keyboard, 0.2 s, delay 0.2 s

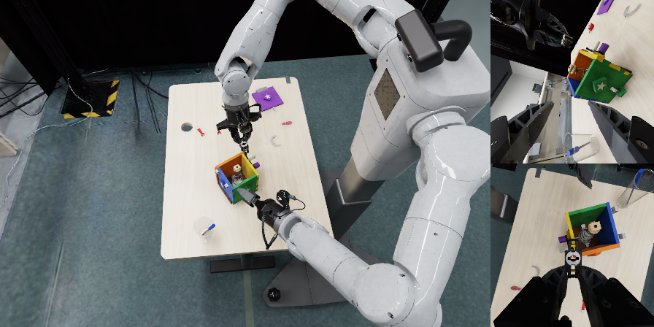R -16 887 614, 9 98 -19, -95 3 -31, 16. L -6 911 416, -66 34 67, 47 88 2, 59. Camera 1071, 0 86 50, 100 0 0

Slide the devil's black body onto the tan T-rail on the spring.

R> d1 f3 s13 k1 q3 x16
